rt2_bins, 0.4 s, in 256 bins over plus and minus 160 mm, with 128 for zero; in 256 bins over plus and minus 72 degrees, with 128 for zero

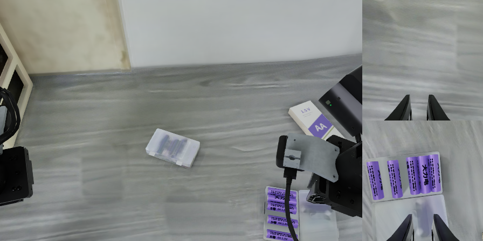R 155 -175 77, 16 23 -96, 94 -34 7, 19. L 179 280 122, 41 6 -91, 17 -99 1, 17. Camera -59 37 551, 62 -2 -79, -6 -100 -2

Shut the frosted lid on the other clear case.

0 124 88 124 135 131 129 209 128 128 128 128 128 128 208
